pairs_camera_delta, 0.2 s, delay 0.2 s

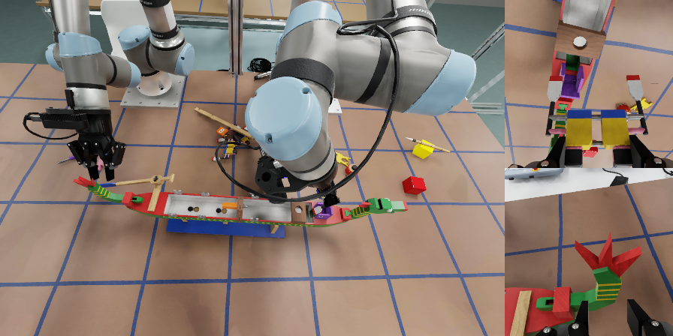R -394 22 554, -3 96 26, -100 -4 3, 37. L 168 32 483, 45 28 85, -24 -88 41, 57. Camera 706, 6 -50 -86

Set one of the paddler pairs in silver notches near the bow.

R: position x=+0 y=+0 z=+0 grip=+1 | L: position x=-146 y=+31 z=+33 rotation rx=-3.7 ry=+18.0 rz=+6.9 grip=-40
